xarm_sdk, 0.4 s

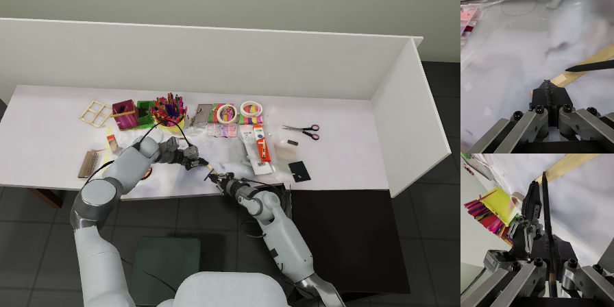R 572 81 73, 54 69 -49, -77 17 -62, 8. L 655 103 12, 20 -69 -70, -96 -27 -1, 0. Camera 37 10 1233, 48 0 -88, 4 -100 2
right.set_servo_cartesian([572.3, 81.2, 73.2, -128.2, 38.3, -64.4])
right.set_gripper_position(68)
left.set_servo_cartesian([654.9, 103.3, 12.2, -179.4, -45.4, -74.9])
left.set_gripper_position(0)

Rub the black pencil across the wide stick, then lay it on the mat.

right.set_servo_cartesian([564.4, 91.2, 72.5, -128.4, 38.6, -64.2])
right.set_gripper_position(0)
left.set_servo_cartesian([651.6, 104.2, 7.3, -180.0, -44.9, -74.5])
